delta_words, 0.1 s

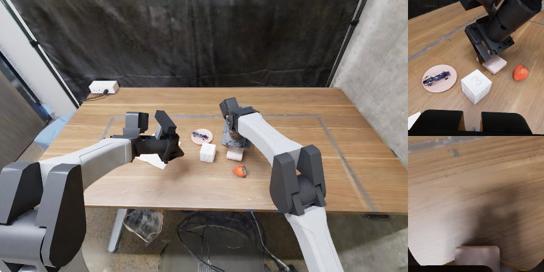R 122 615 508, 19 85 49, 96 -5 -28, 59. L -92 542 419, 75 51 43, 52 -5 -85, 0. Camera 637, -1 73 68, 100 2 0

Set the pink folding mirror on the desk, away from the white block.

R right 34 up 38 near 8 tipaway 2 ccw 4 tipleft 1 close 10 L right 0 tipaway 0
